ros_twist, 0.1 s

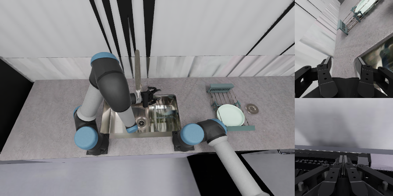R -521 -645 -335, 54 -20 -82, 11 98 -17, 2. L 304 -140 159, 30 -91 -29, -66 2 -75, 50. Camera -162 -25 944, 49 -3 -87, -4 -100 2

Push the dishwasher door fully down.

right_twist: {linear: {x: -0.097, y: 0.002, z: -0.159}, angular: {x: -0.13, y: 0.03, z: -0.10}}
right_gripper: {position: 0.001}
left_twist: {linear: {x: 0.000, y: 0.000, z: 0.000}, angular: {x: 0.00, y: 0.00, z: 0.00}}
left_gripper: {position: 0.050}
